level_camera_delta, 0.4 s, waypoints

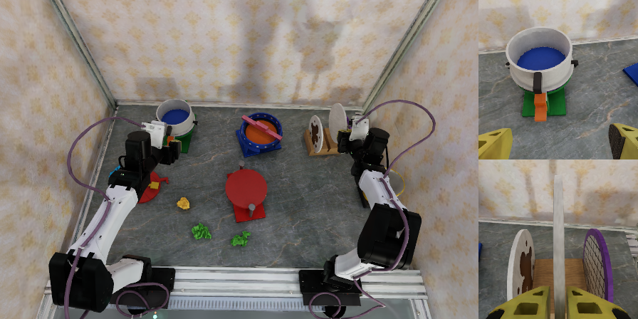R 389 799 577, -8 41 91, 100 -1 9, 6. L -230 766 506, 14 52 84, 99 0 -16, 68. Camera 995, 2 87 50, 100 -2 0

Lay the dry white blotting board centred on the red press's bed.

R497439448498497506494 L500500500500500500501
